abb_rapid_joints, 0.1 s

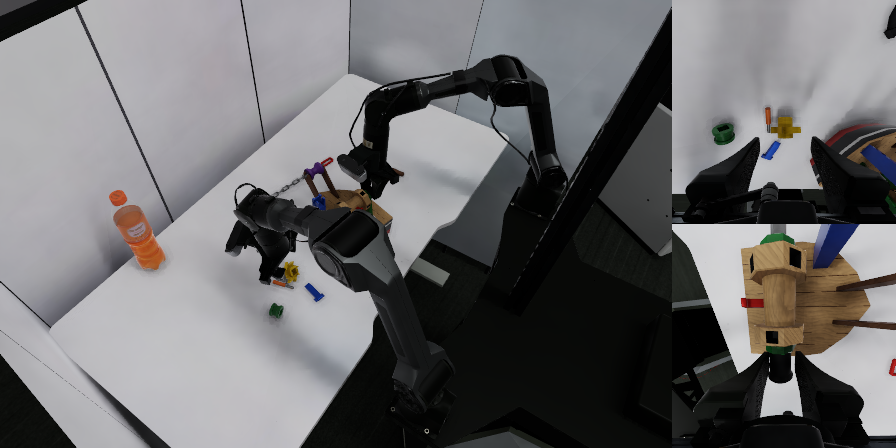R joints 34 118 -93 9 70 -44, 325 -50 117, -8 15 -98, 96 -24 -12, 31. L joints -9 118 -86 -12 63 -21, 390 209 70, -6 -18 -98, 32 -93 16, 67. Camera -38 620 937, 36 -51 -78, -82 -57 0
T_ROB_R: MoveAbsJ [34.3,118.1,-92.9,8.5,69.5,-44.5], vmax, fine, tool0;
T_ROB_R: g_MoveTo 30.6;
T_ROB_L: MoveAbsJ [-8.9,118.1,-86.0,-12.0,63.0,-20.9], vmax, fine, tool0;
T_ROB_L: g_MoveTo 66.6;

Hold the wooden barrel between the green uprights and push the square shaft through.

T_ROB_R: MoveAbsJ [34.2,118.0,-92.7,8.5,69.6,-44.8], vmax, fine, tool0;
T_ROB_R: g_MoveTo 46.3;
T_ROB_L: g_MoveTo 67.7;
